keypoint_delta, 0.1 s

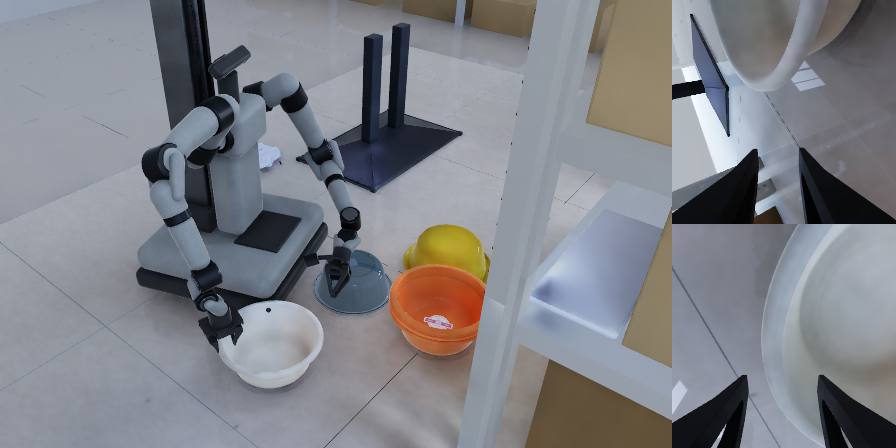R -294 1184 1163, 3 100 3, 86 -4 51, 44. L -8 1175 1365, -21 50 -84, 13 86 49, 26. Camera 1333, 0 56 83, 100 0 0

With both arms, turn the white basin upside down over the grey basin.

R500500500496500498504500502 L466498479479527536454527530
